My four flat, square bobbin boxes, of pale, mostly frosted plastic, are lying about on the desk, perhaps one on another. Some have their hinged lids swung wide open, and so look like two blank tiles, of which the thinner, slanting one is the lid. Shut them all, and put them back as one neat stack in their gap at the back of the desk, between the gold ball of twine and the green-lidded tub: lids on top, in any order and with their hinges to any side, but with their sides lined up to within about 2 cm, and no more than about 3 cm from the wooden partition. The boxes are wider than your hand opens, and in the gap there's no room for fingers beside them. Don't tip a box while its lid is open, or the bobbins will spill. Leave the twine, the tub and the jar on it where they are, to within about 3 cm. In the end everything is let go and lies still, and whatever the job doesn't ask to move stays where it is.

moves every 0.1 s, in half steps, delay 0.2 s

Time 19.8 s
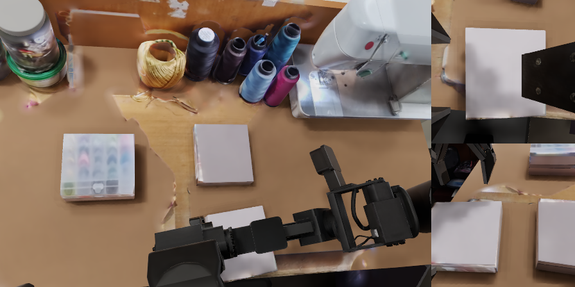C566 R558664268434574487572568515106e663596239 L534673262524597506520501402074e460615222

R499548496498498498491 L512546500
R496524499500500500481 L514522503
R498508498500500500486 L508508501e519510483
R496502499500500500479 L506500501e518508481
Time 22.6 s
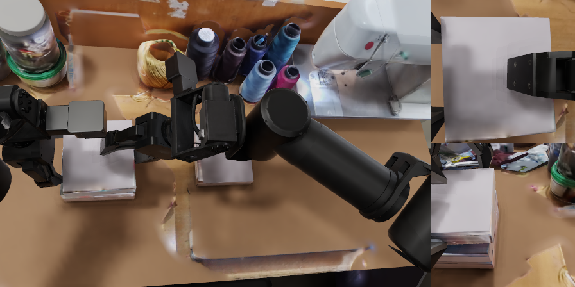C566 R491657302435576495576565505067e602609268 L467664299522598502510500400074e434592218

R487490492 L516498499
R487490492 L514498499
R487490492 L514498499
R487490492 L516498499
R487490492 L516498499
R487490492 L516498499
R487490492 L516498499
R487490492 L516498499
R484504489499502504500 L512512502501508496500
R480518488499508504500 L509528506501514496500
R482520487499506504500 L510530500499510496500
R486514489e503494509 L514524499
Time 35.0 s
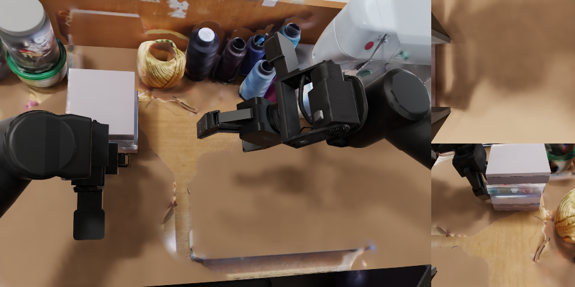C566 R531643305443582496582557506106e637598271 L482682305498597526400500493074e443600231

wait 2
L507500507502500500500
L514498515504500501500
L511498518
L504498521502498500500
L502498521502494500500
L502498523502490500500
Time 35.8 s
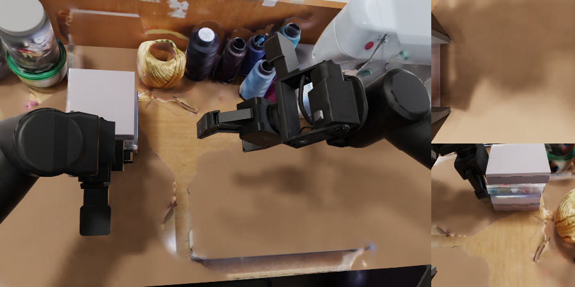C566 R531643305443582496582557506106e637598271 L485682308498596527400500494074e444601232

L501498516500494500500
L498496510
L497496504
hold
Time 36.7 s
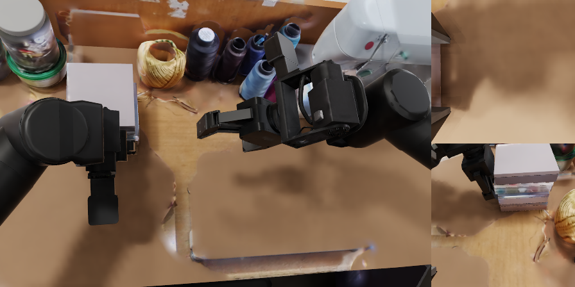C566 R531643305443582496582557506106e637598271 L485682313496596528401500488074e447603236

L496498542502494498500
L494498542502496500500
L495498540
L493498539
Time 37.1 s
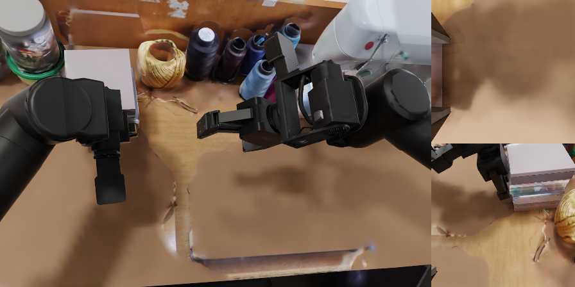C566 R531643305443582496582557506106e637598271 L485682321495596528402500482074e451603241

L491498539
L491496539500504500500
L489496539500506500500
L489496539500508500500
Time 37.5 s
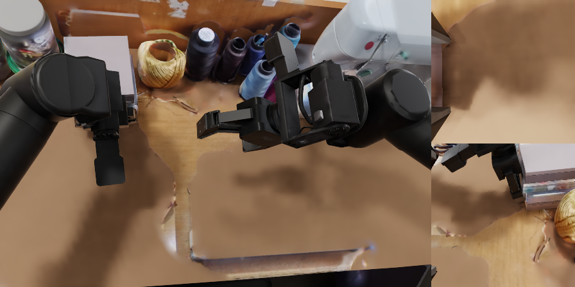C566 R531643305443582496582557506106e637598271 L483682328495596528402500482074e454602248

L490498535500508502500
L490498531500508502500
L491498527500508500500
L492496523500508500500
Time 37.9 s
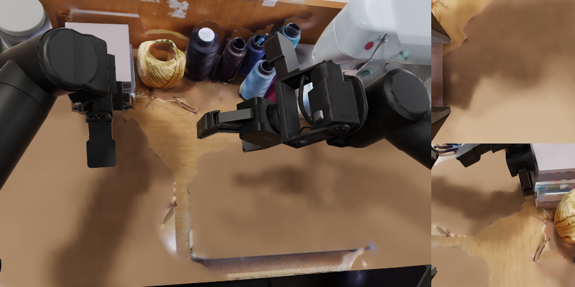C566 R531643305443582496582557506106e637598271 L481681335497596528401500488074e456599254

L496498513
L499498506
hold
hold
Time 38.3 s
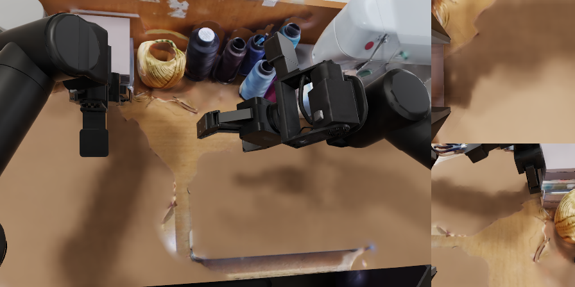C566 R531643305443582496582557506106e637598271 L480681339498596528400500492074e457597258

hold
L503490470
L504478442502500500500
L503450419510500500513
L506424410518502501513
L507410408520502502522
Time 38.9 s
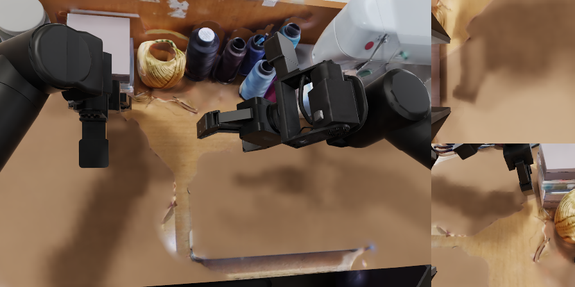C566 R531643305443582496582557506106e637598271 L480676332497595530400500491075e451597250

L511408408520502502516
L507428428516502501517
L506448442512502500510
L502474468506500501505
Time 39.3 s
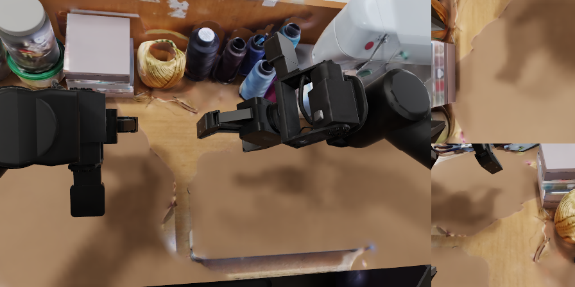C566 R531643305443582496582557506106e637598271 L482658315496590544400500492099e437594230

L501496486
hold
hold
hold
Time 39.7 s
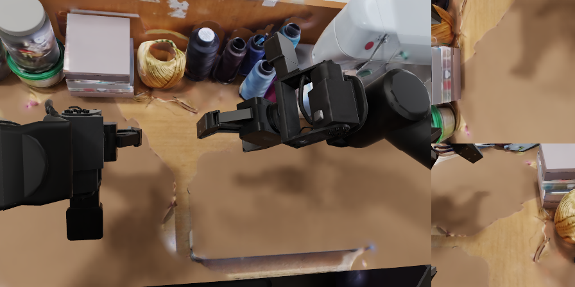C566 R531643305443582496582557506106e637598271 L482653310496588547400500492106e433590224

hold
hold
hold
hold
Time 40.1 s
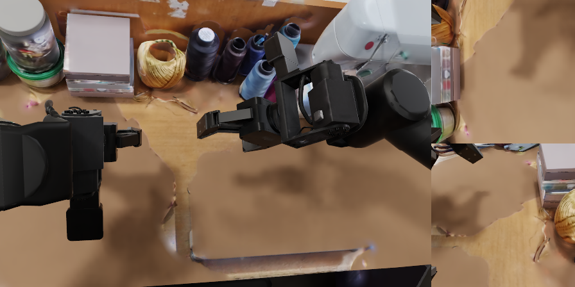C566 R531643305443582496582557506106e637598271 L482653310496588547400500492106e433590224

hold
hold
hold
hold
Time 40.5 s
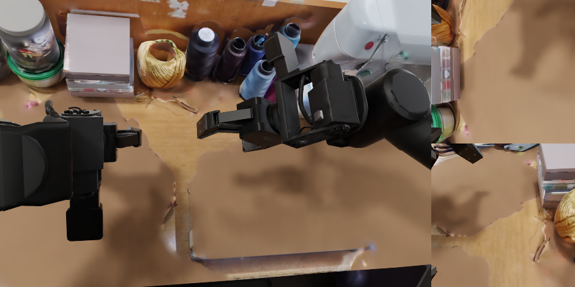C566 R531643305443582496582557506106e637598271 L482653310496588547400500492106e433590224

hold
hold
hold
hold
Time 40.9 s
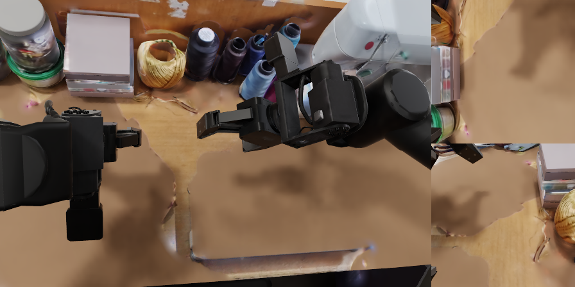C566 R531643305443582496582557506106e637598271 L482653310496588547400500492106e433590224

done
